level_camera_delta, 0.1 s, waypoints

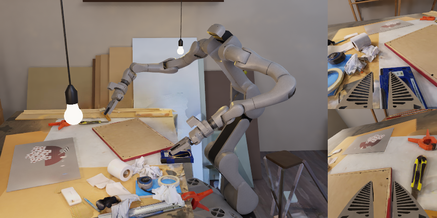R -387 755 1994, -41 64 -65, -59 36 73, 53. L 51 779 1484, -81 58 -9, -3 11 99, 41. Camera 855, 0 34 94, 100 0 0

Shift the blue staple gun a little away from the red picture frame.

R500499500501501500501 L530490560502501500499
